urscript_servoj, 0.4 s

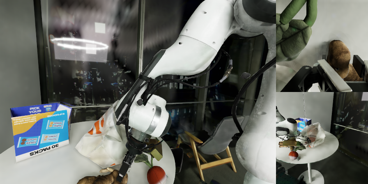R joints -12 -1 38 -155 68 164 -77, 396 183 40, 17 36 -92, -63 76 19, 52. Camera 1 459 452, 75 -65 -15, -65 -76 5
servoj([-0.2013, -0.0149, 0.6585, -2.7113, 1.1881, 2.8635, -1.3354])
rq_move(105)

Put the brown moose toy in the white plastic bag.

servoj([-0.1882, 0.1134, 0.6699, -2.6499, 1.2291, 2.9556, -1.3902])
rq_move(117)
